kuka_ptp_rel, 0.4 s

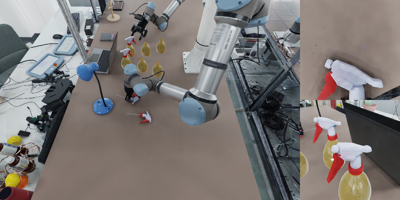R joints 38 -68 80 -9 100 23, 549 -162 126, 45 67 -59, 83 -55 0, 88. L joints -48 -108 -85 -119 -116 -225, 553 413 18, 13 -2 -99, 20 98 0, 35. Camera 368 1117 1009, 3 -58 -82, -100 -3 -1

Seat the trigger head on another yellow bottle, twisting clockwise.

R: PTP_REL {A1 2.57, A2 0.64, A3 4.19, A4 -7.34, A5 6.37, A6 -2.18}
L: PTP_REL {A1 0.84, A2 -2.51, A3 -6.42, A4 13.80, A5 4.62, A6 12.02}
L: GRIP(16.0)
